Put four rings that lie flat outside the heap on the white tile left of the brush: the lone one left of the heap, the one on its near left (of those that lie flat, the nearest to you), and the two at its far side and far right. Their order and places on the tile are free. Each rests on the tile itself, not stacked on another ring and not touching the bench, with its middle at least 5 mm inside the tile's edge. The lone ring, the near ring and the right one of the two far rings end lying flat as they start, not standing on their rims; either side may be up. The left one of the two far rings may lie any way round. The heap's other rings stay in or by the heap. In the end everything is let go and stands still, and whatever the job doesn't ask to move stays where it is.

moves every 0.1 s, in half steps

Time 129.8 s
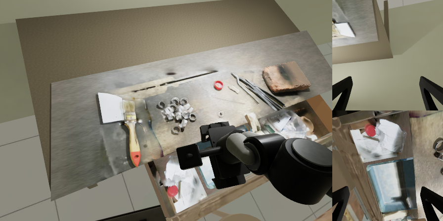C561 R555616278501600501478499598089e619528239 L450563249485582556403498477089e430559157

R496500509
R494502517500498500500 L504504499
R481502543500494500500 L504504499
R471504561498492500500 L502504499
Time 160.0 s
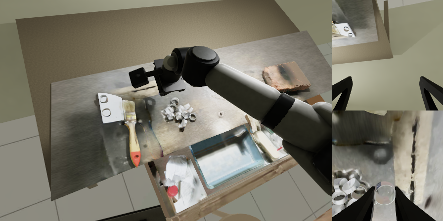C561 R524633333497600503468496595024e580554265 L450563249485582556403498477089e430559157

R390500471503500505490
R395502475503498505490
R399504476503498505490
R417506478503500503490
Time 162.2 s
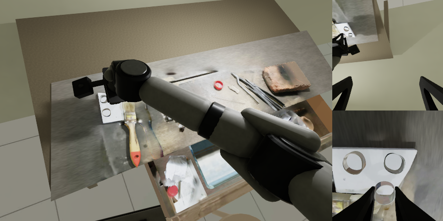C561 R492639325492600506467492594024e558561265 L450563249485582556403498477089e430559157

R499518498
R497512497
R499508498
R498502500502500500515
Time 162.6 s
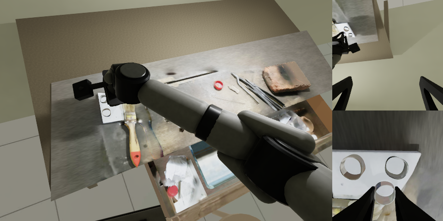C561 R492641325492599506467491594026e558562265 L450563249485582556403498477089e430559157

R498502500502500500515
R502502499500500500511
R501502496
hold
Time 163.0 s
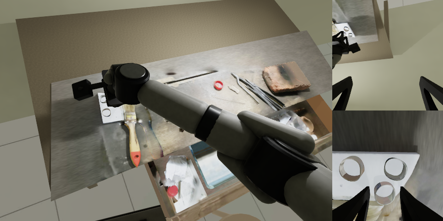C561 R492641325491599507467491594037e558562265 L450563249485582556403498477089e430559157

hold
hold
R500490498
R500480500
R518464502500492498500
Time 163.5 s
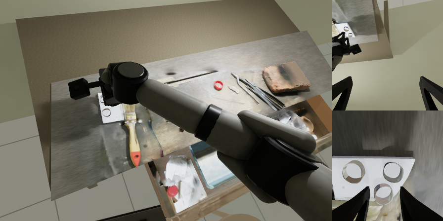C561 R490638325490599507466490593037e560561265 L450563249485582556403498477089e430559157

R540452505499486494500
R581466515502466490500
R607484517505448489500
R634502518506438485500
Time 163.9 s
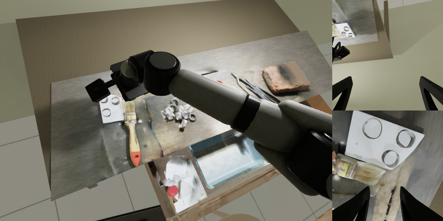C561 R503632327492599508439489578037e572554266 L450563249485582556403498477089e430559157

R639508519506432483500
R627504520508428483500
R613494525510426486500
R598498519508430485500
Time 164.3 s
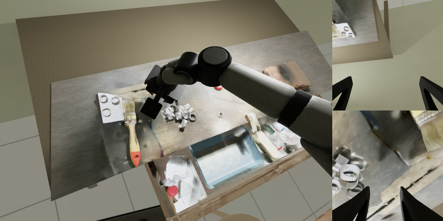C561 R527634329498600510406495535037e584548265 L450563249485582556403498477089e430559157

R585500516507436487500
R558506514506450493500
R546512515505464495500
R523514508503482497500
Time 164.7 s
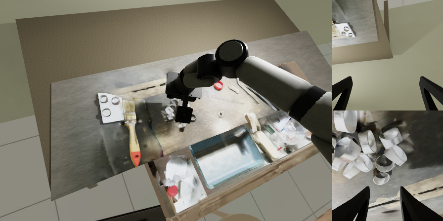C561 R540636332501599514400501503037e585547265 L450563249485582556403498477089e430559157

R508512502
R494508499
R494502501
R497498503
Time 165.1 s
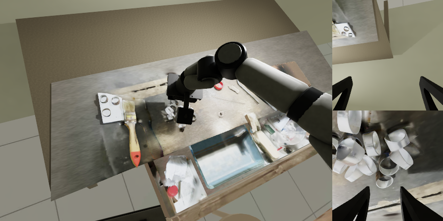C561 R540637332501599514400501502037e585547265 L450563249485582556403498477089e430559157

R500498502
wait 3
R498502500
R498508500
R496518499
R498528500
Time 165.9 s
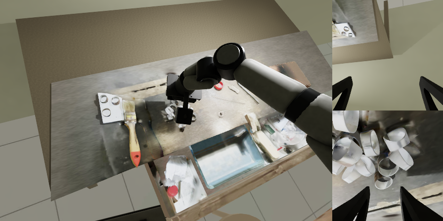C561 R540639332500599514400500501037e584548265 L450563249485582556403498477089e430559157

R499528498
R499524498
R496516499
R498510500
